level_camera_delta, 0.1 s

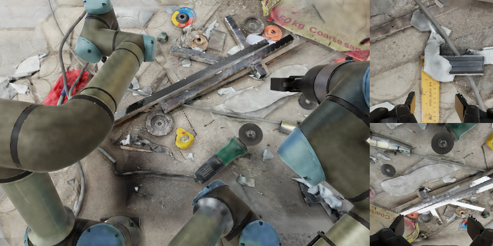R 271 543 295, 2 87 50, -100 3 -2, 88. L -244 891 571, 0 100 0, -81 0 -59, 58. Camera 974, 1 94 33, 100 -1 0

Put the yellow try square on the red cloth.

L500531507500500500499
